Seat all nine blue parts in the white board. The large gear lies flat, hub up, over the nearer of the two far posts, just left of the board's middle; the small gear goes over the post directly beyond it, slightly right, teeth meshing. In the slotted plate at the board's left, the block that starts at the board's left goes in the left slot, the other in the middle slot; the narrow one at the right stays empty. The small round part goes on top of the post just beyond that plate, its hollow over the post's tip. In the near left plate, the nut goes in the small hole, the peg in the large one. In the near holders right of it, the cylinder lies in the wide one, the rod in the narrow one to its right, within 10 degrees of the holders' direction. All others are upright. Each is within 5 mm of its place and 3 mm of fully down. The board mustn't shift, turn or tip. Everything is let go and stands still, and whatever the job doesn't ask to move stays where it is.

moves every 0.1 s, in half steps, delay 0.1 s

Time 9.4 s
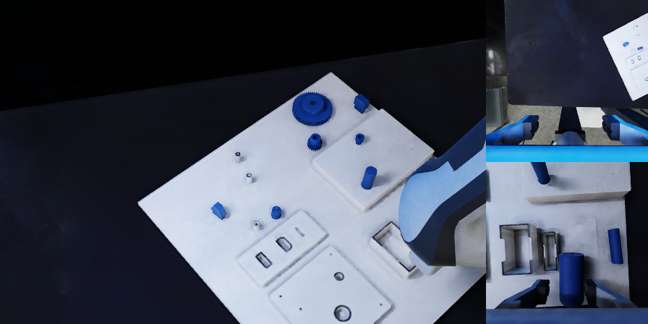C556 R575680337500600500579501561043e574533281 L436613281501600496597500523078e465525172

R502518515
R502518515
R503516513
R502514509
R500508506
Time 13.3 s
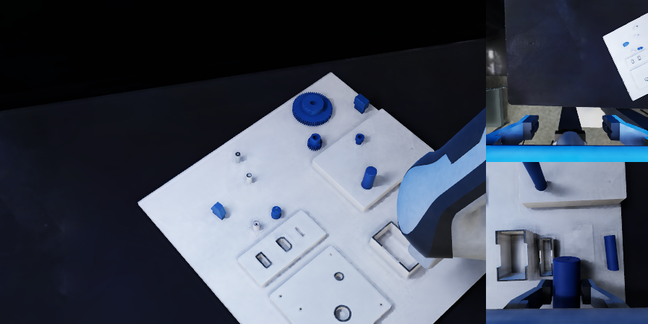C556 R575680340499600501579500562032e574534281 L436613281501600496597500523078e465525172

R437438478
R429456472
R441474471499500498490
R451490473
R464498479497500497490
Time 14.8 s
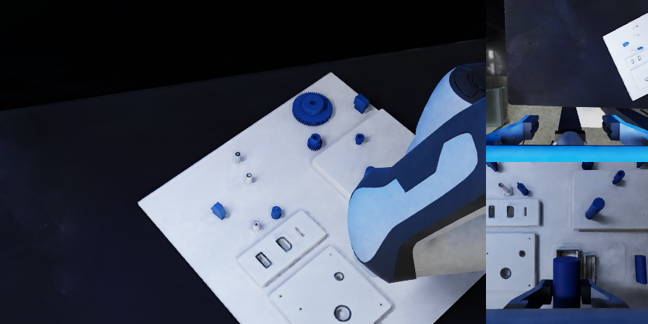C556 R556673335499600499576501565032e568529272 L436613281501600496597500523078e465525172

R496516507
R498512510
R498510510
R498510510
R496510507
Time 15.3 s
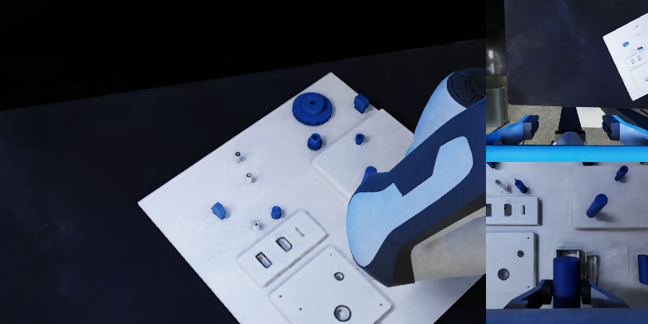C556 R556674334499600499576501565032e567529273 L436613281501600496597500523078e465525172

R497510505
R499506504
R500502502
hold
hold
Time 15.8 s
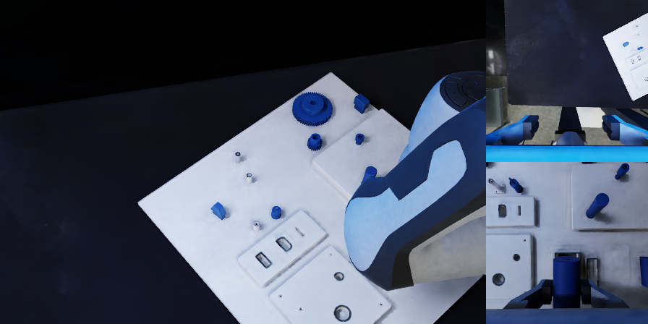C556 R556676335500600500577500564032e567531275 L436613281501600496597500523078e465525172

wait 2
R500500500
R501502502
R501504502
R501506502
R501506502
R501506502
R501506502
R501506502
R500504500
R500504500
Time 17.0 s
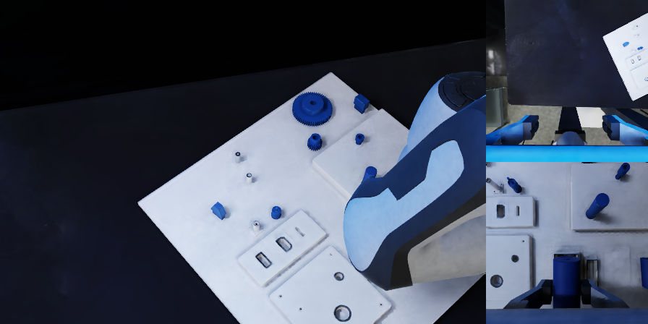C556 R555676336500600500577500564032e566531276 L436613281501600496597500523078e465525172

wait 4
R500500500
hold
R500502500
hold
hold
hold
R502502500
hold
R502502500
R500504500
R500504500
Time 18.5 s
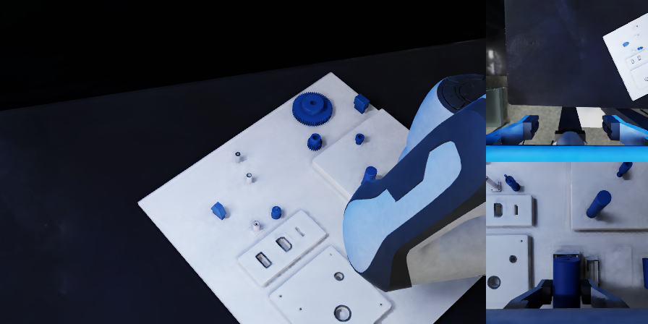C556 R556677336500600500577500564032e566532276 L436613281501600496597500523078e465525172

R500506500
R500508500
R500508500
R500508500
R500508502
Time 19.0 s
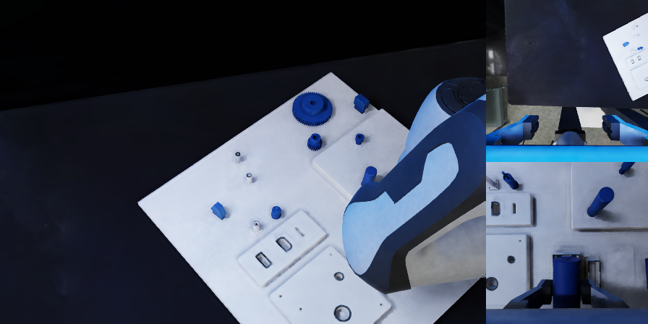C556 R556678336500600500577500564032e566532277 L436613281501600496597500523078e465525172

R500508502
R500508502
R500506502
R500504502
R500502500
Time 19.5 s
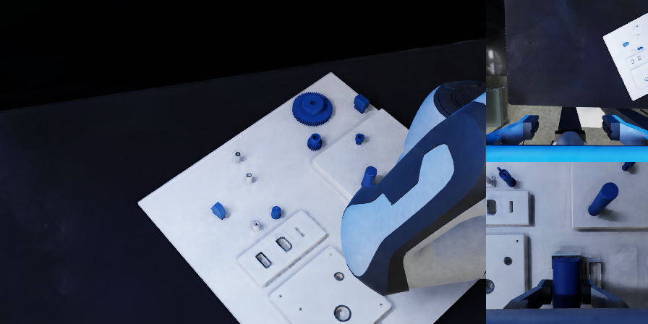C556 R555680336500600500577500564032e566533279 L436613281501600496597500523078e465525172

R500502500
hold
R500502500
hold
R500504500
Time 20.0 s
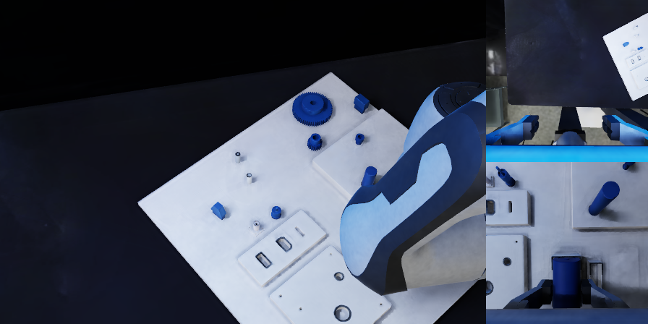C556 R555680336500600500577500564032e566533279 L436613281501600496597500523078e465525172

R500504500
R500506500
R500506500
R500508500
R500508500
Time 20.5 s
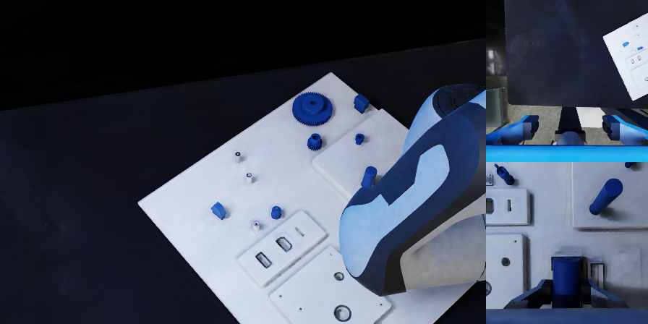C556 R555681336500600500577500564032e566534280 L436613281501600496597500523078e465525172

R500506500
R500504500
R500504500
hold
hold
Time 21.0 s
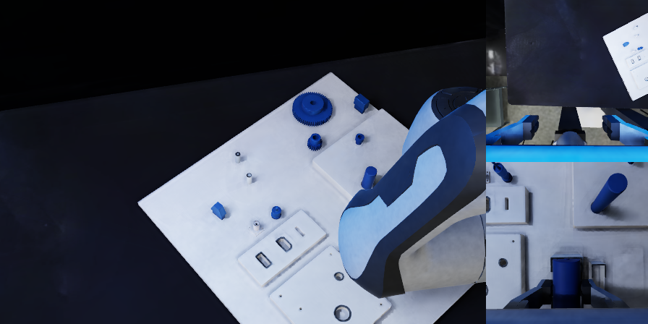C556 R555682336500600500577500564032e565534280 L436613281501600496597500523078e465525172

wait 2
R500502500500498500514
R500502500500498500511
R500502500500498500511
hold
R504502501
R504502501
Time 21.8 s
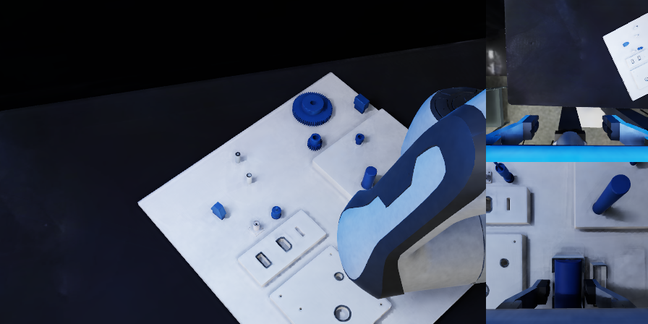C556 R555682336500600500576500565041e565534280 L436613281501600496597500523078e465525172

R504502501
R504502501
R504502501
R504502501
R504502501
R504502501
R504502501
R504502501
R504502501
R504492501
R504484501
R507466504
R511448507
R533446523
R557450535499496498500
R553460528
R562472532
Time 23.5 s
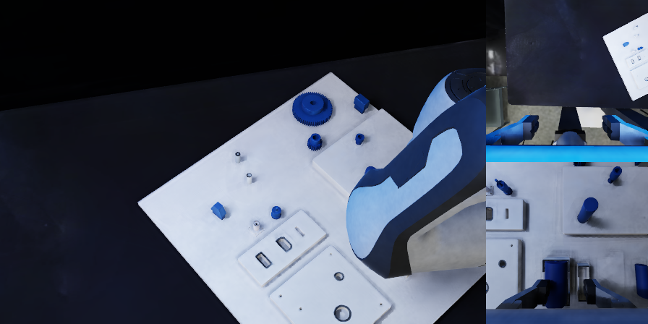C556 R559677340499600502576499565041e568533279 L436613281501600496597500523078e465525172

R565480537496494499500
R564484539494494499500
R571488547494494499490
R568494548494494499490
R554498540495494497500
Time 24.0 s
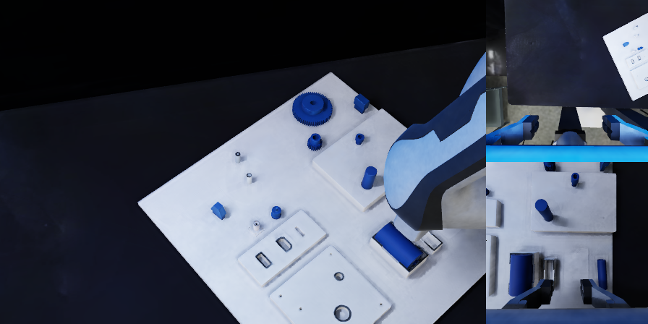C556 R571674349499600503575499566030e573533280 L436613281501600496597500523078e465525172

R547506535495494497505
R538510528495494497500
R535512525495496497500
R528508519494496499500
R521510514492496498500
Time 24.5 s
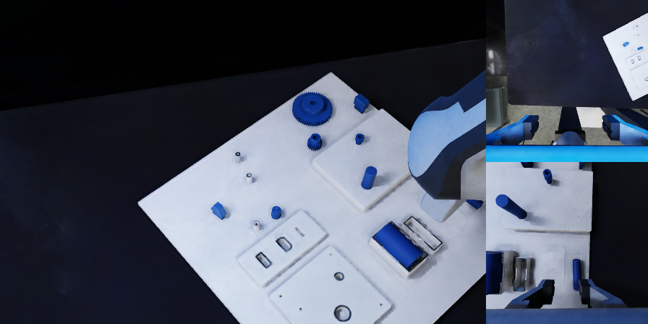C556 R579676355499600503573498568030e576536284 L436613281501600496597500523078e465525172

R516512508492496498500
R511514507494496499500
R509514504494496499500
R507510504
R506510501
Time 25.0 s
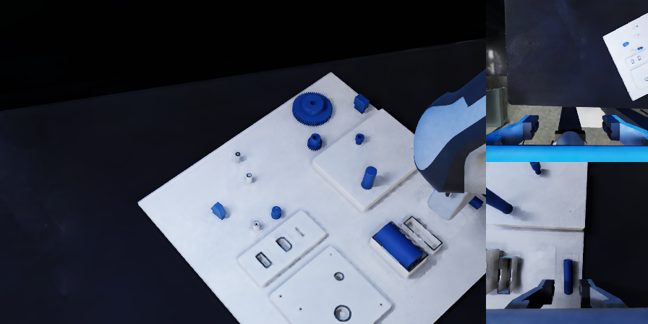C556 R582679357499600502573499569030e577538287 L436613281501600496597500523078e465525172

R502512500
R500508500
R500504500
hold
hold
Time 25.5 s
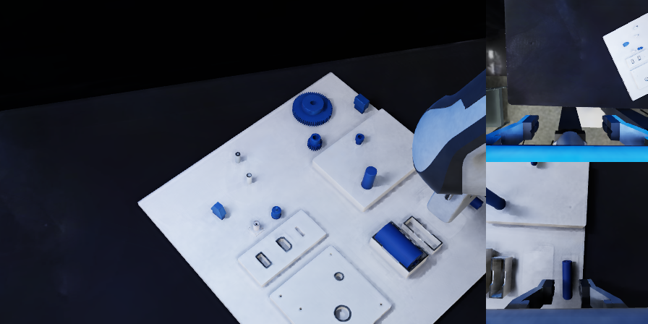C556 R582681357499600501572500569030e577540288 L436613281501600496597500523078e465525172

hold
hold
hold
hold
hold
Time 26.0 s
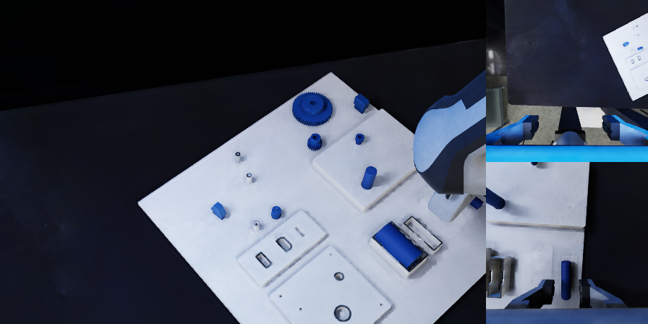C556 R582681358500600501571500570030e577540288 L436613281501600496597500523078e465525172

hold
hold
R498502500
R498506500
R498510500
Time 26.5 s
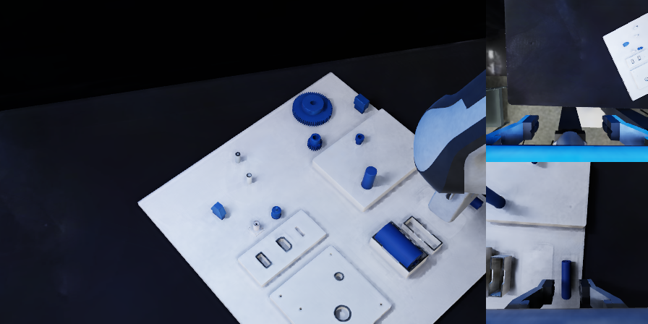C556 R582681358500600500571500570030e578540289 L436613281501600496597500523078e465525172

R498514500
R498518500
R498520500
R498520501
R499518504
R499516506
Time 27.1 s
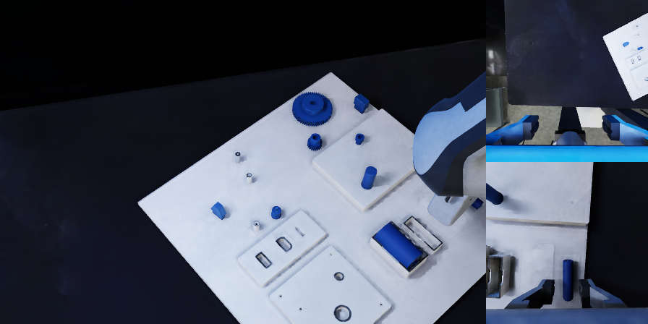C556 R582682357500600499571501570030e577540289 L436613281501600496597500523078e465525172

R499514506
R499514506
R499512506
R499510506
R499510506
R499510506
R499510506
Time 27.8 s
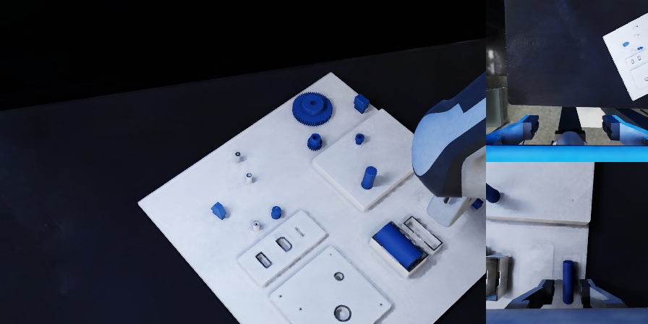C556 R582683357500600499571501570030e577541290 L436613281501600496597500523078e465525172

R499508504
R500504502
hold
hold
hold
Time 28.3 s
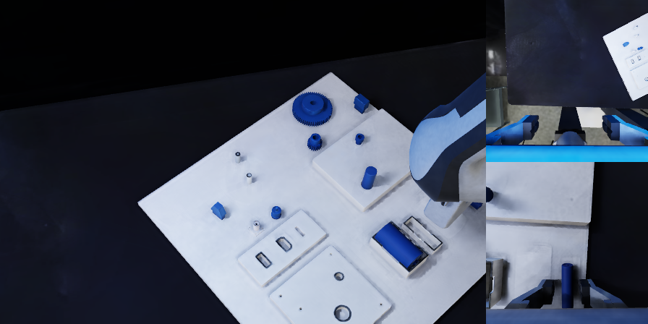C556 R582685357500600500572500570030e577542291 L436613281501600496597500523078e465525172

hold
R500498500500500500469
R500498500500500500469
R500498500500500500485
R500498498500500500487
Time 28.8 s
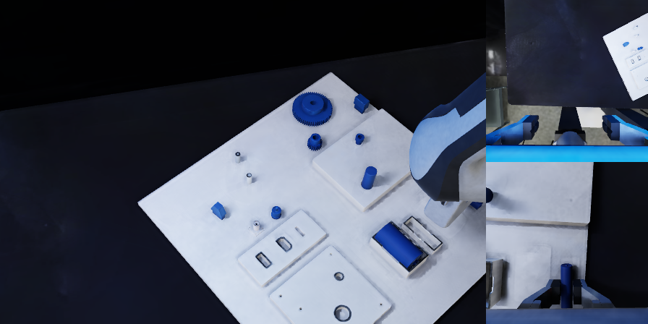C556 R582685358500600500572500570013e577542291 L436613281501600496597500523078e465525172

R500498498500500500487
R500498498500500500487
R500490498
R500480498
R497460495500502500490
R492442492
R472430470498504500490
R454426447496506499490
R434442426496506499490
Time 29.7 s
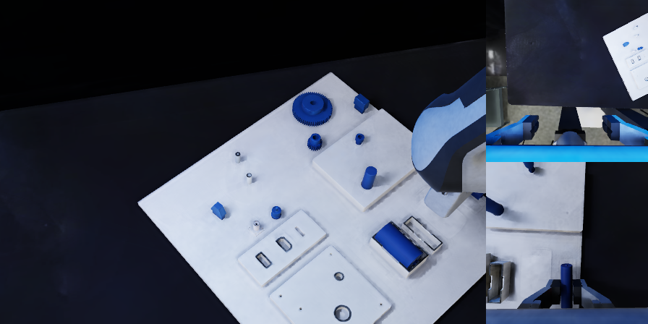C556 R581679359500600502573499568013e577539288 L436613281501600496597500523078e465525172

R428458416496506499490
R441474423
R453486432
R465492444
R471496451500504498490
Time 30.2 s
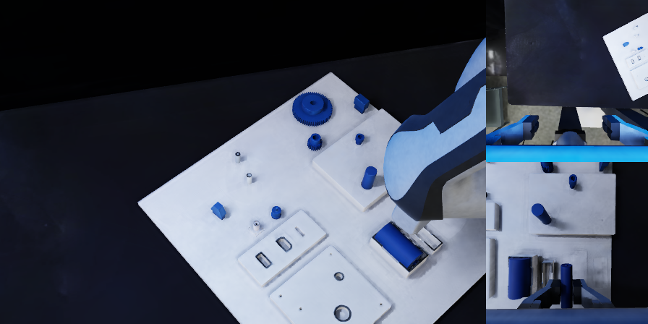C556 R568674349499600500575500566013e573533280 L436613281501600496597500523078e465525172

R479496462
R485500469
R491504477
R494508482
R494512484
